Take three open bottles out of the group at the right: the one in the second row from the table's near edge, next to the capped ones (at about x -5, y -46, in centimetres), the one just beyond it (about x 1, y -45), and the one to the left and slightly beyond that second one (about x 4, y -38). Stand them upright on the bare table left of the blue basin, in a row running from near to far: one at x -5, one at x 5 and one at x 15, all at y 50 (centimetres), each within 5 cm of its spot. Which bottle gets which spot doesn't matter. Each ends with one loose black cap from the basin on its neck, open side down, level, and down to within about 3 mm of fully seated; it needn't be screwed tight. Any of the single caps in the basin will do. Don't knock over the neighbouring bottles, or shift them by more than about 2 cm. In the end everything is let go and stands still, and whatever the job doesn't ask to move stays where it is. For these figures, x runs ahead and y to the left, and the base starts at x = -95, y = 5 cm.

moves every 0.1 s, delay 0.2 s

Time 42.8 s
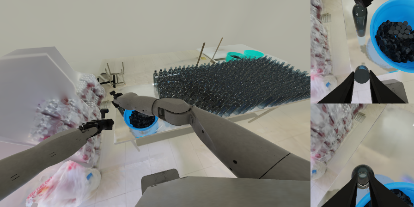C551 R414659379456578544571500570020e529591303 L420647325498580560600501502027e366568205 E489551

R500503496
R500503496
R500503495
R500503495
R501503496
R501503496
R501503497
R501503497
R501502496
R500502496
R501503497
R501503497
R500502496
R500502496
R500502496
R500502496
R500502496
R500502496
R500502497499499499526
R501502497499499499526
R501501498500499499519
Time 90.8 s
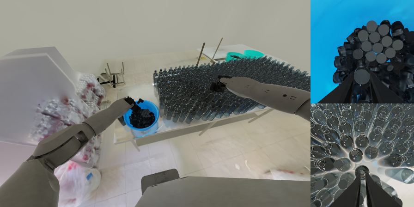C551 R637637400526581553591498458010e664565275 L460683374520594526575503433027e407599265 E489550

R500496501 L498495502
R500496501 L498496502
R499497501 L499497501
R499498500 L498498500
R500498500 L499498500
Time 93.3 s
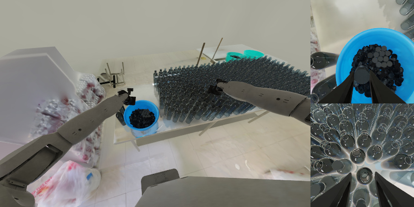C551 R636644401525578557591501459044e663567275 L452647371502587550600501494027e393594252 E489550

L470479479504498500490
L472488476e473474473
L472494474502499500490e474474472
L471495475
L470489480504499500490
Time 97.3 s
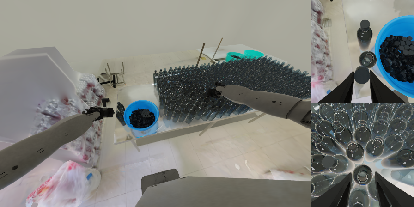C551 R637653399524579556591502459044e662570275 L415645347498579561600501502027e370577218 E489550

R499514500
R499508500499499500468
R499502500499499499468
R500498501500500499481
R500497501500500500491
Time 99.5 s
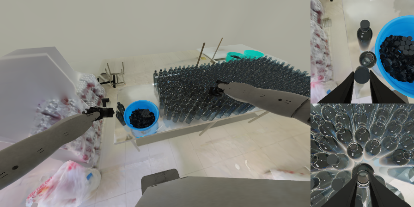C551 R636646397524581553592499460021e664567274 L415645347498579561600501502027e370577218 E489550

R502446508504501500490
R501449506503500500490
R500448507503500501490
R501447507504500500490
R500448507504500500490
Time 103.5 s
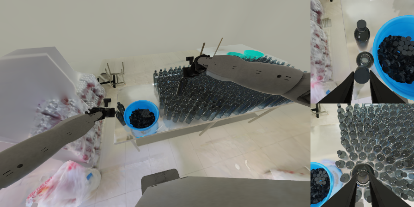C551 R560597396494577563600501508022e649554295 L417646347498579561600501502027e371578220 E489550

R492485504503499501490 L505499501
R492481506504500501490 L503498501
R494482505504500501490 L502498500
R496483505503500501490
R498484505503500501490
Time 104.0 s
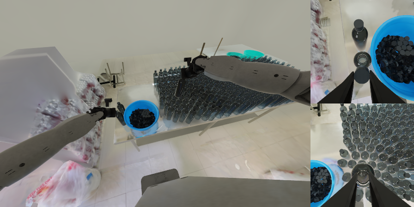C551 R557599396493577563599500511022e648553297 L419647348498580561600500502027e371579220 E489550

R498484505503500501490
R498484505503500501490
R498486504503500501490
R499490502
R499496501
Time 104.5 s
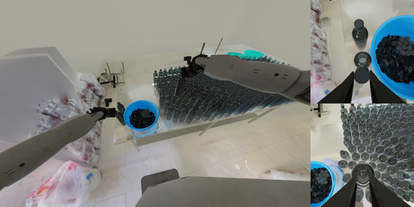C551 R557596397493576564599500510022e647553297 L419647347498580561600501502027e371579220 E489550

hold
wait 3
L500502505
L500506510
L501509514
L500509514
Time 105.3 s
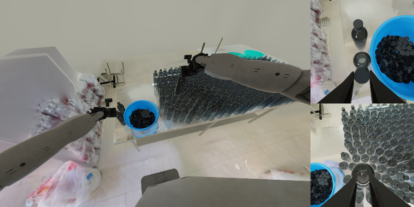C551 R556595397493575565599501510022e647553297 L419647348498580561600500502027e372579221 E489550

L500508511
L499507508
L499507504
L498507502
L499506500498500500490
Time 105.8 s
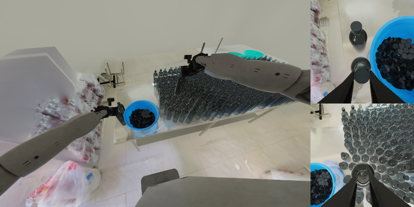C551 R556595397493575565599501510022e647553297 L420651353498580560600500502027e374582226 E489550

L499507499496500500490
L500507499492500500490
L501506499488500499490
L502506499485500499490
L501504501485500500490
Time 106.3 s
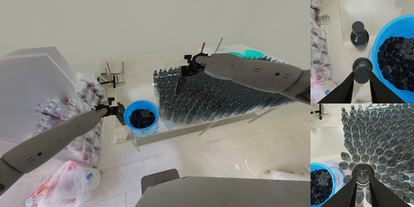C551 R556595397493575565599501510022e647553297 L419653354498583556600501503027e375583229 E489550

L501503501485500500490
L501502502486500499490
L501501503490501499490e504485521
L500502502494501500490e501481517
L500503500496500500490
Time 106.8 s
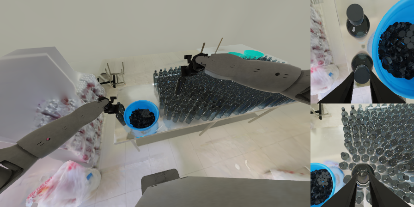C551 R556595397493575565599501510022e647553297 L419655354498594534600501503027e379583237 E489550

L499503502
L500504500
L501503498e499492502
L501503497e498492501
L501503496
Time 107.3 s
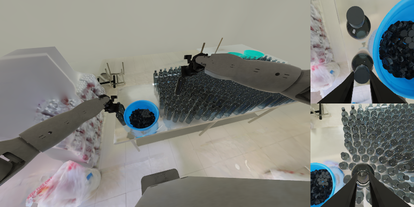C551 R556595397493575565599501510022e647553297 L419656356497595531600502503027e379579242 E489550

L501503496
L501503496
L501503497
L500503497
L500502497
L501502497
L501502497
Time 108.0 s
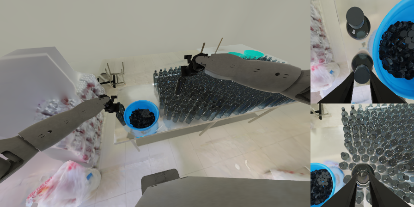C551 R556595397493575565599501510022e647553297 L419656356498595531600502503027e379578242 E489550

R488499494500498500490 L501502497499500499517
R476499489500496500490 L501502497499500499517
R465500484499493500490 L500502497500500500513
R459500482499491501490 L496495503e498485504
R460500482499492500490 L498491506e497483506
R463500483500493499490 L498478509505500500500
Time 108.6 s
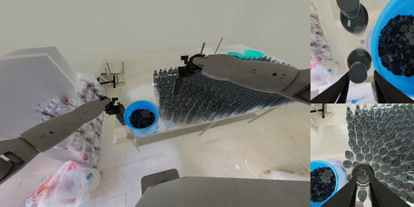C551 R548595394489575565599501515022e645553299 L420660353499596527600500502042e379578242 E489550

R464501483500494499490 L499469510508500500500
R463501483499494500490 L499477499506500500500
R463501483499493500490 L493480493506500501500
R463501482499493500490 L490478491507500501500
R464501482500494500490 L488474491507500501500
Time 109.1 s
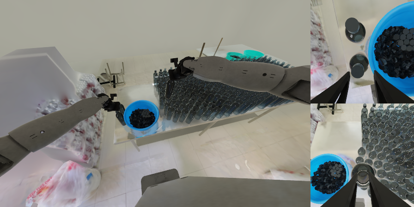C551 R531595386482576563597501526022e638553305 L421649356500593536600500502042e376573241 E489550

R464501482500494500490 L483480491506497501500
R463502482499493500490 L480487491506495501500
R464501482499493499490 L480496487504494501500
R464501481499493499490e479494512 L477499485502494501500
R463502480499493499490 L476503483501495500500
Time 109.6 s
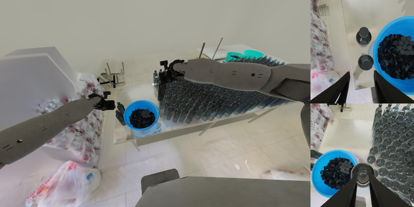C551 R514596379476576560593502536022e630554310 L415639354497588547600501505042e372569231 E489550

R463499481500493500490 L475503483501495500500
R462496483501493501490 L475503484501495500500
R463497482500493500490 L477502485501495500500
R464498482500494500490 L479502485502495500500
R464500481500493500490 L480502485502496500500
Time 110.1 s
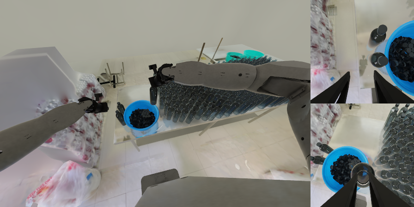C551 R497598370470576557589501546022e620554315 L403638348492586550599501514042e368567223 E489550

R464500481500493499490 L481503485501496500500
R466501482499494499490 L480503486500496501500
R465503481499493499490 L482502487501496500500
R464503480499493499490 L484502488501496500500
R465504480499493499490e472495508 L483503487501496500500
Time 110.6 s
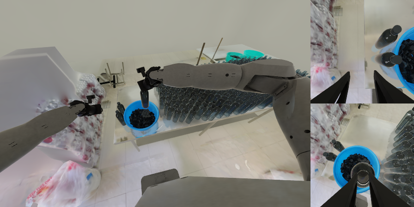C551 R481598362464577553584501555022e608554320 L394636344488585552598501521042e367564215 E489550

R465503480499493499490e471495507 L484503488501497500500
R465501480499493499490 L485503488500497500500
R465498482500493499490 L485503488500496500500
R465499481500493499490 L486503489501496500500
R465500480500493499490 L487503488501497500500
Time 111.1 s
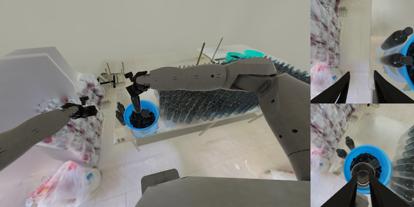C551 R464601353459578548577501564022e595554323 L386635340484583553597502526042e365563210 E489550

R466501479500493499490 L487504488500497500500
R466502479499494499490 L487504489
R466503479499494499490 L488504490501497500500
R466504479499494499490 L488504490501497500500
R466506478499493499490 L488504489
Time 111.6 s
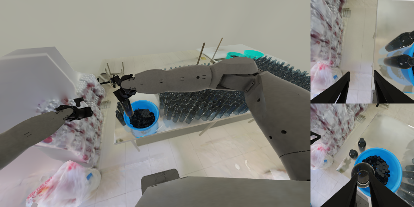C551 R448601344455578543570501571022e581554325 L380635337482582554595501530042e365561205 E489550

R466507478499493499490 L489504489500497500500
R467508479499493499490 L489504490
R469514480499493499490 L490504490500497499500
R471520481499494499490 L490505490
R474523482499495498490e474520494 L491505491500498499500
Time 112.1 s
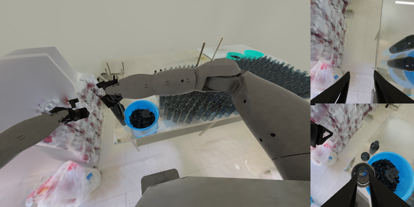C551 R432604336451579537562502578022e567556324 L374634334479581555594501534042e364560202 E489550

R480530485499497498490e479526493 L491504491500498500500
R484534487 L490505491500497500500
R488537489 L490505491
R493537493 L491505491500498500500
R496536495 L491505491500498500500
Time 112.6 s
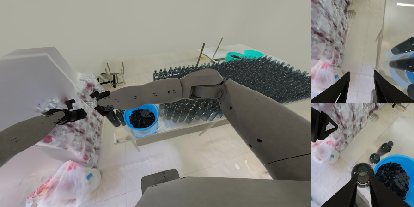C551 R422617330450579534558501582022e557565322 L371633332478580555593501536042e364559199 E489550

R498537497e499531491 L492505492501497500500
R500539498e500535490 L495505493
R501541497 L498506494
R502543493 L500506495
R499537494e499531487 L500506495
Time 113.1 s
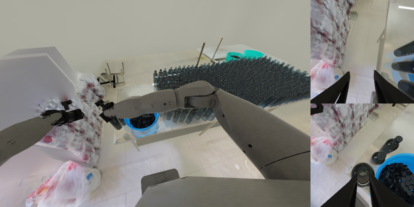C551 R421634330450579536558500581022e555578318 L367633331476579556592501539042e364559198 E489550

R497530496e499533485 L500506495
R498530495 L500506495
R500525492 L500504496
R499516494e500520489
R497509497e500522488
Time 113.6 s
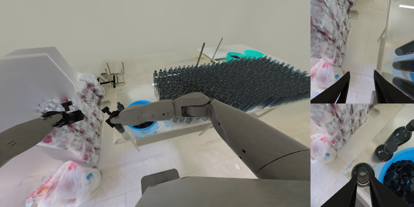C551 R421652329451580535558501581022e555590313 L367635330475580555592501540042e364559197 E489550

R498511496
R502516492
R501511493
R499506495e502514491
R499505496e502517489
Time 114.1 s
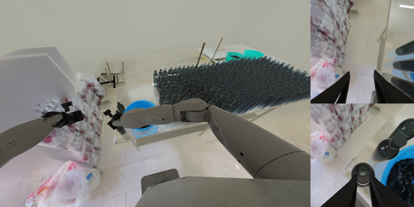C551 R421658329451580535558501581022e555597309 L367635329475580555592501540042e364559197 E489550

R500508494
R503514491
R502507495
R502504496 L500498500
R502504495e502506496
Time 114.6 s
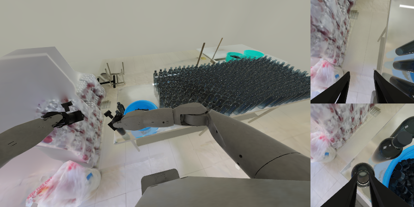C551 R421660328450579535558501581022e555602306 L367635329475580555592501540042e364559197 E489550

R502504496e501506496
R501503496
R501505494
R501504496
R501502497
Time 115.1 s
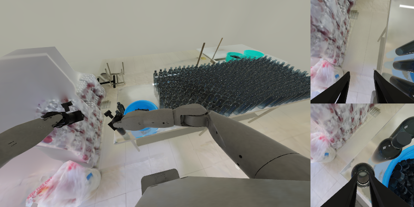C551 R421660329450579535558501581022e556603305 L367635329475580555592501540042e364559197 E489550

R501502496
R501501497
R501500498
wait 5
R500500499500500500524
R500500499500500500524
R500499500500500500518
R501498503
R500497503
R500497503
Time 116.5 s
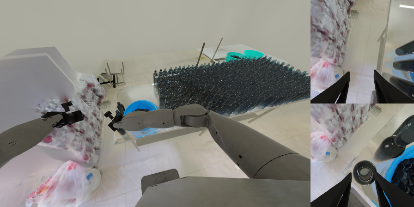C550 R421661327450580534558502582044e556603305 L367635329475580555592501540042e364559197 E489550

R499497502
R500498502
R500498501
R500485501
R500473501
R503462501
R506457505
R511463508
R522474511501503500500e520478515
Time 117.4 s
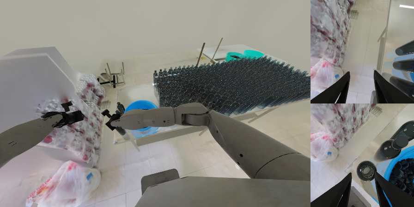C550 R421651326450580533557502582044e557601307 L367635329475580555592501540042e364559197 E489550

R531482512501506500500e527479515
R526487513502505500500
R527492515501505500500 L505499503499504500493
R531496513500506500500 L511500506499507500493
R532496509500506501500e528491506 L513500507499507500500
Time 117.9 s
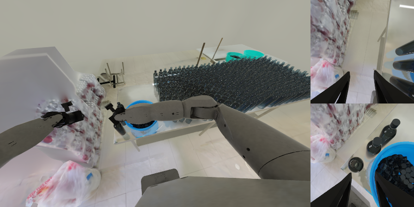C550 R432641331452579538562500578044e566594313 L367635329476580555592501539041e364559197 E489550

R536499513500507501500e531489506 L517501509499508500500
R538498515500507500500 L522502512499511500500
R538494517501507500500 L524502513499512501500
R537494515501507500500 L523503513499512501500
R537496513500507500500e532487503 L524503513499512501500
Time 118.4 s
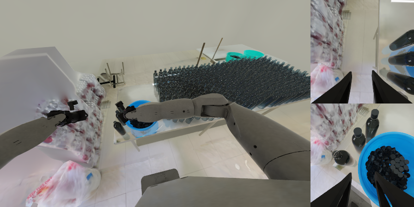C550 R447641335456579542570501572044e579592314 L374636333484581557597501525035e364559199 E489550

R536497513500506501500e531485503 L523503512499512500500
R537494516501506500500 L524502512499512500500
R538494516501507500500 L522502512499512501500
R537495514501507500500 L522502512499512501500
R537496513500506501500 L524502513498512501500
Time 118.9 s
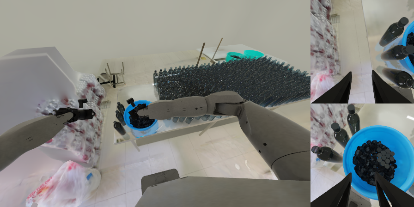C550 R464640341460579547577501564044e594588314 L385637338495581558600503505035e365561205 E489550

R538497513500507501500e531485497 L524502513498512501500
R537497514500507500500e529484498 L524501514499512500500
R537494514501506500500 L525501513499513500500
R536492515501506501500 L524502513499513501500
R532495512501506500500 L522502513499511501500
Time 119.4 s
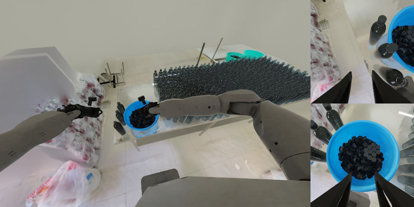C550 R481640346465579551583501556044e608585312 L396639343507583556599503484035e366563212 E489550

R533496513501506500500 L525502514499512501500
R535495512500506500500 L528502515499514501500
R526495508500505501500 L522501512499511501500e505507517
R529496512501506501500 L524500514499512501500e507507519
R533496512501506500500e523488492 L529504514499515500500
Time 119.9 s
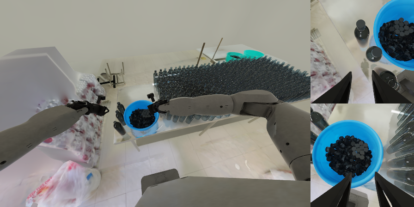C550 R497639351470579554588501548044e620582308 L407641348517584552593504463035e368565220 E489550

R523496508500504500500e516489495 L520509507498510500500
R524495510500504500500 L525503512499511500500
R527495510500505501500 L528501515499515501500
R531496510500506501500 L530499521500517502500
R534496512501506500500 L538499521499518501500
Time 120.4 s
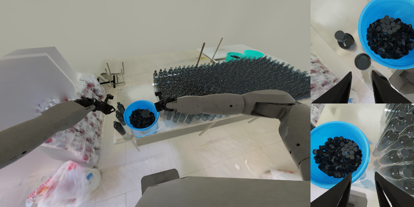C550 R509638355474578557591500541044e629579305 L418644352527586544583503444035e371567229 E489550

R531496512501506500500 L536500519499518501500e516509531
R528496509500505500500 L531501518499518501500e516511529
R525496508500505501500 L526504514499517500500
R525496508500504501500 L524511507497517501500
R524496508501504501500 L523506510499518501500
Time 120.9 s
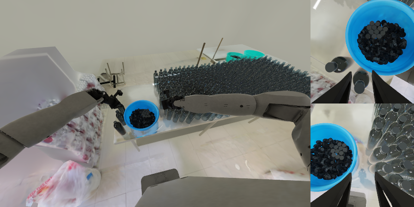C550 R523637360479578559594500533044e637576300 L432643361537587533562504421035e377569244 E489550

R523497508501504500500 L522499514500518501500e518508525
R521497507500504500500 L523497517500517501500e520511525
R519496507500504500500 L525505513499515500500
R516496507500503501500 L529521507497509502500
R514497505500503501500 L532522511498504504500
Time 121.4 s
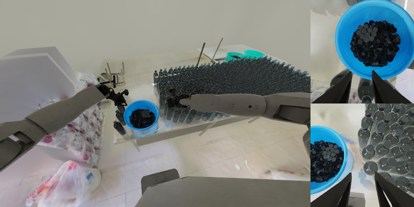C550 R534637363483578561596500527044e643574295 L441644366543588519536503407035e385572255 E489550

R512497504 L534518513498501504500
R511497504501502500500 L532522511498501505500e526521519
R512497504501502500500 L528528508498501505500e526525516
R511497504500502500500 L526536503497500504500
R510497504500502500500 L521541499496500506500
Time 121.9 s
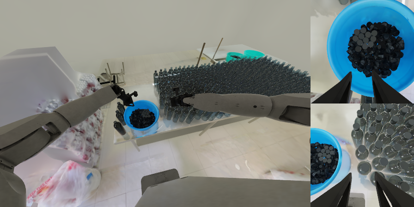C550 R540636365485578561597501524044e647573293 L454654372538591514530503405035e395577266 E489550

R510497504500502501500 L518538502498501508500
R509497504 L517534503498501507500
R510497504500502500500 L515532503498501504500e524522508
R508497503 L511529502e521523503
R506498503500502500500 L508531497
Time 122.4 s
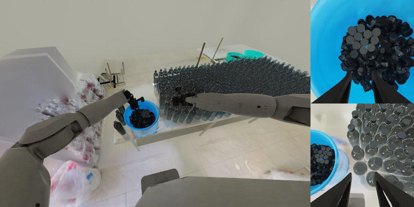C550 R544636366486578561598501521044e649572291 L461672373528595510530501405035e406586272 E489550

R506497503 L507528494
R505497503 L504518498
R504497502 L504512500
R502498501 L505509501
R501498501 L504508501
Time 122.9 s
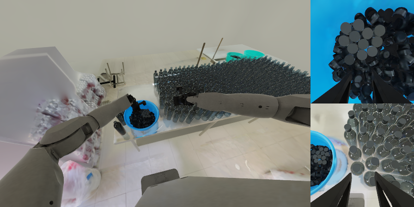C550 R546636367487578562598501520044e650572290 L463684372527596508530500405035e412593273 E489550

R501497501 L504508501
R501497501 L503509500
R501498501 L503509499
R500498501 L504508499e506508497
L504505499e504507497
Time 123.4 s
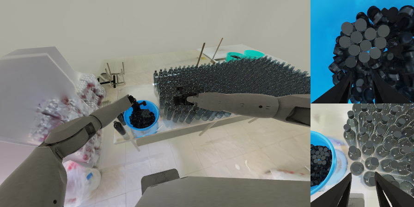C550 R546636367487578562598501520044e650571290 L463687373527596509530500405035e414595274 E489550

L504504497
L503502497
L503500499
L503500499
L503500499
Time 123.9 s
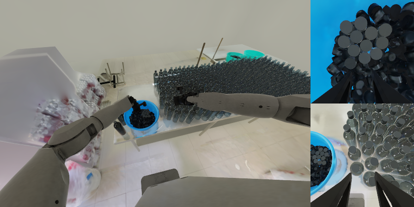C550 R546636367487578562598501519044e650571290 L463689374527596510530501405035e416597273 E489550

L502500499
hold
hold
hold
L500498501
L500498501
L500498500
L500498500
L500498500
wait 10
L501498499500496500500
L502497498500492500500
L505497496500488499500
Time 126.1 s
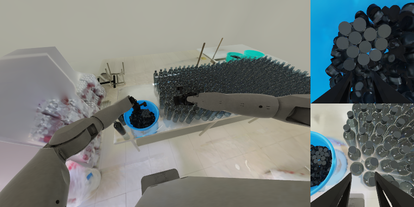C550 R546636367487578562598501519044e650571290 L464689373527596509530501405035e416598273 E489550

L503498493500485500500
L501499491499484500500
L502499490499485500500
L503499491499484500500
L504498491499484499500
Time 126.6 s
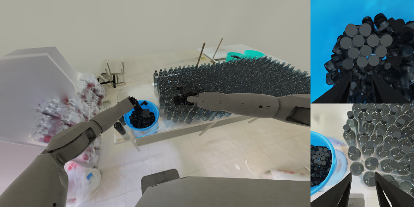C550 R546636367487578562598501519044e650571290 L467687373524596516551501414035e414601269 E489550

L505500491499484499500
L504501490499485500500
L504503490499485500500
L505501491499485499500
L501497494499484500500e485473510
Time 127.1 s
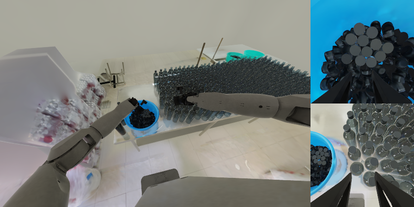C550 R546636367487578562598501519044e650571290 L468686370519595523573501432035e413607264 E489550

L499488501502483501500e489479507
L501491500502489501500e492484506
L505500495500496500500
L504504494
L503506495
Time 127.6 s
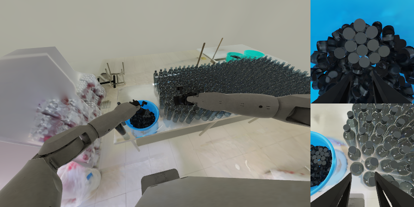C550 R546636367487578562598501519044e650571290 L471687367515595526586500449035e409600266 E489550

L503506494e498488506
L504506494e497486508
L501500499
L501490509
L500493506
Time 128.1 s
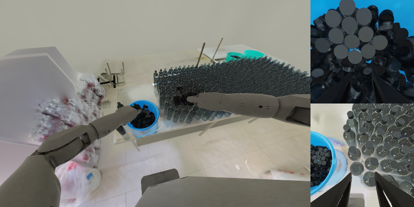C550 R546636367487578562598501519044e650571290 L472693362514596523586499449035e409599266 E489550

L500497501
L501498501
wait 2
L501498500
hold
L500505503
L499511506
L499514505
